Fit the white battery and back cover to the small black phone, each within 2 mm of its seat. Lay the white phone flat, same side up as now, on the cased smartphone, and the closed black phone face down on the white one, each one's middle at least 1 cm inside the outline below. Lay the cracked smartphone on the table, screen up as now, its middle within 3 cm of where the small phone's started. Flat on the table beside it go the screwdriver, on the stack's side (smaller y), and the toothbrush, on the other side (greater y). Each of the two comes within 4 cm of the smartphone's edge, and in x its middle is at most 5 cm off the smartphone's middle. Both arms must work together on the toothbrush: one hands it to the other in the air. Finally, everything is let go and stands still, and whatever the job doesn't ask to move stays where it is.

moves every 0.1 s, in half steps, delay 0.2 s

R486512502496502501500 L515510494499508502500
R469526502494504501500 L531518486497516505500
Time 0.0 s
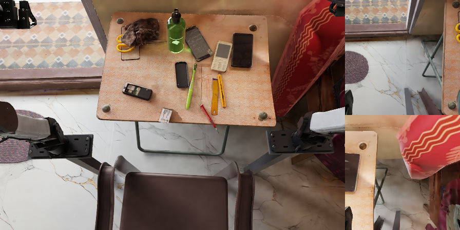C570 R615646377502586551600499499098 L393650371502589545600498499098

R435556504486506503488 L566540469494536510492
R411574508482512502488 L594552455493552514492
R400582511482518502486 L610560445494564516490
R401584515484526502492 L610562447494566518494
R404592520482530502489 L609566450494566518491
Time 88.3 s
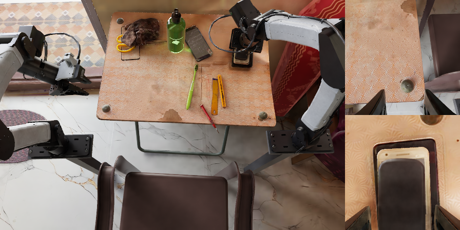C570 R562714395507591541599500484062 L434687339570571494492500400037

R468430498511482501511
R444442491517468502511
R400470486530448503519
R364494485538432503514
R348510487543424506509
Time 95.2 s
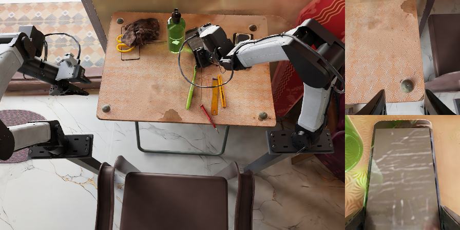C570 R526720393471574561590499544070 L434687339570571494492500400037

R538446389508510506490
R508456386508514506490
R484458395508518508490
R442458411509520510490
R423460416509524510490
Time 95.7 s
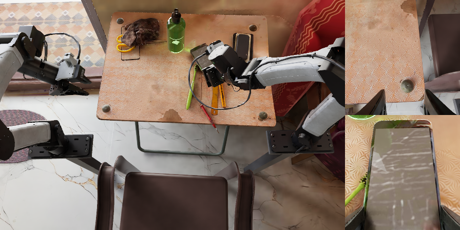C570 R531715370471575559588497547070 L434687339570571494492500400037

R403456428509526510490
R393456434511528510490
R395464446510528508490
R398468458509528504490
R390470482509528504490
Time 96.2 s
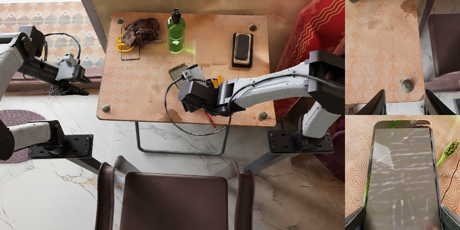C570 R510713348470574560588499547070 L434687339570571494492500400037

R385468500509526502490
R383470517511522501490
R387474525510520499490
R414486526512516497490
R438496526511514495490
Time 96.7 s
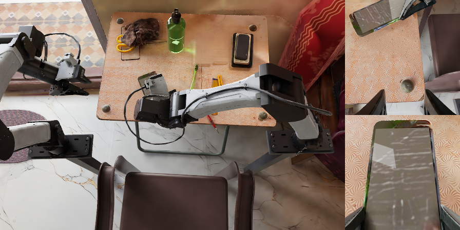C570 R481712341473574561592501539070 L434687339570571494492500400037

R473510523511512493490
R487516522511512495490
R499502521512510497490
R503486520510510499490
R501468520511510503490
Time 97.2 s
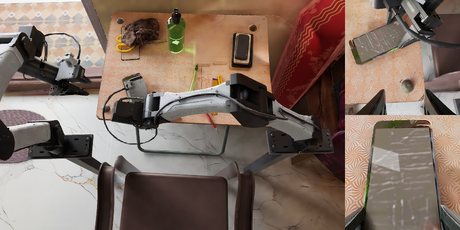C570 R469719342476575562593499537070 L434687339570571494492500400037

R501466518511508503490
R501468518511508503490
R501468518511508503490
R501468518511508503490
R501468518511508503490
R501468520511508503490
R501472518509508504490
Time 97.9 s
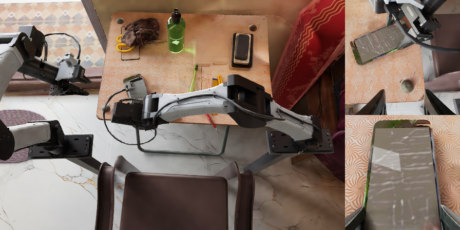C570 R469720343477575563593498536070 L434687339570571494492500400037

R502480514507506502490
R503486512505506503490
R502486510505504503490
R502488510504504501490
R502488510504504501490
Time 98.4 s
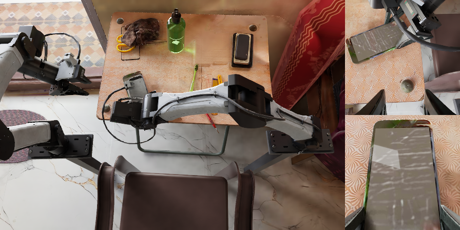C570 R469718344478573565594497535070 L434687339570571494492500400037

R502488510504504501490
R501486510505504503490
R501486510505504503490
R501486510505504503490
R501486510505504503490
R501486510505504503490
R501486510505504503490
R500488508
R500490506
R499492504
R499492502
R498494500
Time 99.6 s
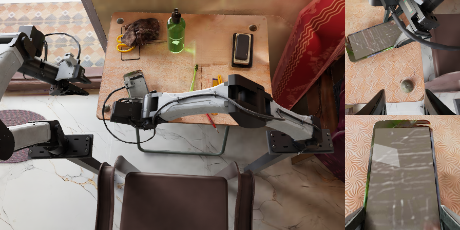C570 R469717345479571567594497533070 L434687339570571494492500400037

R498494500
R498494500
R498496500
R500498500
R500502502
R503508503
R504516507
R506524507
R510530508
R508530506
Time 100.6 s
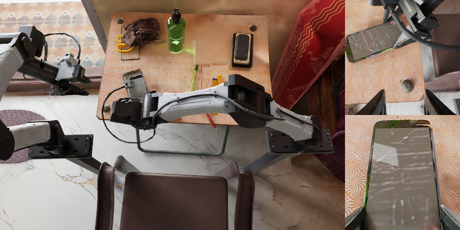C570 R468717345478571567594499533070 L434687339570571494492500400037

R507528504
R505526503
R507528502
R509526502
R511526501499498494490
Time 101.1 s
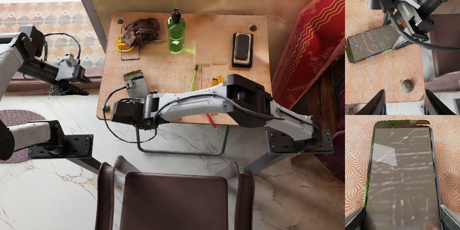C570 R468719345477570567595500533070 L434687339570571494492500400037

R511526501498498492520
R511526501498498492520
R511526501498498492514
R510528499496496493500
R510528498496496493500
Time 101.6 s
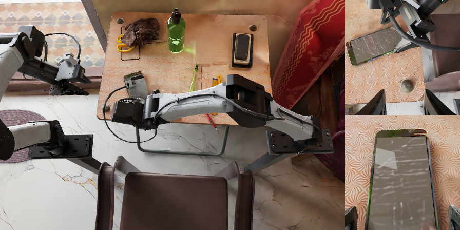C570 R468719346477569568595500532088 L434687339570571494492500400037

R512530497494496493500
R514530497496496491500
R516532496495496489500
R516514496495496489500
R516496496495496489500
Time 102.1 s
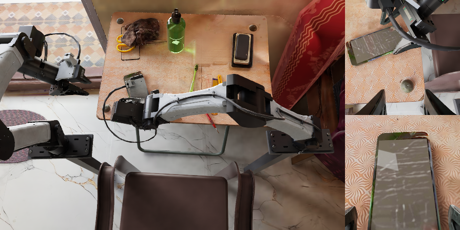C570 R468718346476568569595502532088 L434687339570571494492500400037

R516476496495496489500
R514454497494498491500
R526446496497502495491
R542444495497506495491
R573456494499516496482
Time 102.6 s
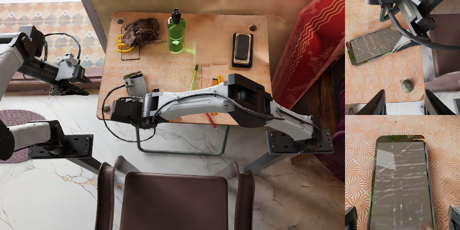C570 R468716346478569569595499532087 L434687339570571494492500400037

R595468492501524496482
R583486493499520494487
R585496493499522496482
R590500489501526496482
R592500487501524496487
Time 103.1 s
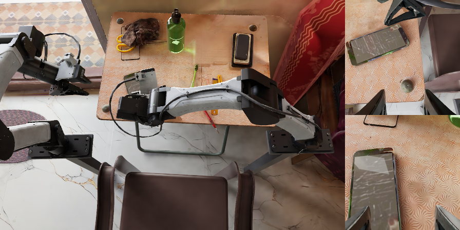C570 R479708347486567573598499521059 L434687339570571494492500400037

R593494485501526498487
R601492485502528500490
R608492485503530497495
R610494486503532497500
R604498486503530497500
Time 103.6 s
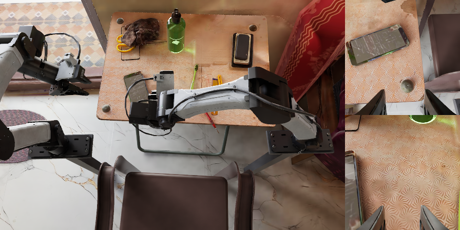C570 R493708347498564576600499504035 L434687339570571494492500400037

R598500487501528496500
R581500488500522494500
R567506489500518494500
R560514491500514492500
R555516490498512490500
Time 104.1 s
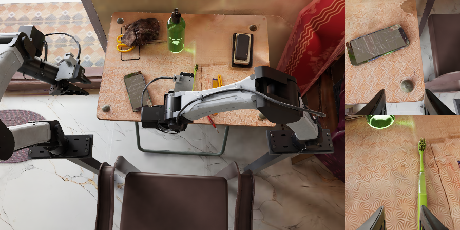C570 R506708347509561578599502486034 L434687339570571494492500400037

R541518492498506490500
R533518492496504491500
R527524493495502489500
R523526494495500489500
R521532495495500487500
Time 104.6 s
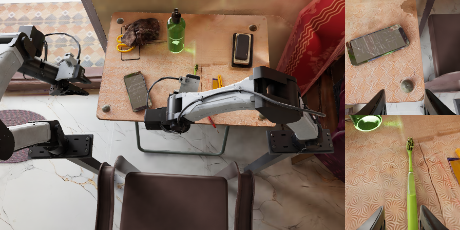C570 R510709347513560579598504481034 L434687339570571494492500400037

R523532494494500485500
R526532496494500483500
R528532495496500483500
R528530495496500483500
R527530493496500483500
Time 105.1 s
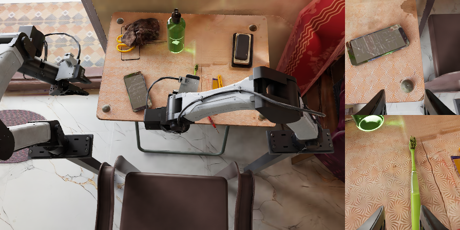C570 R509710347512561579598507481034 L434687339570571494492500400037

R530528495494500483500
R530530495494500483500
R530528495494500483500
R529528493494500483500
R529528493493500481500
R529528493493500481500
R530528495493500481500
R529528493493500481500
R529528493493500481500
R529528493493500481500
R530528495493500481500
R530528495493500481500
R527526493494500483500
R527524491494500485500
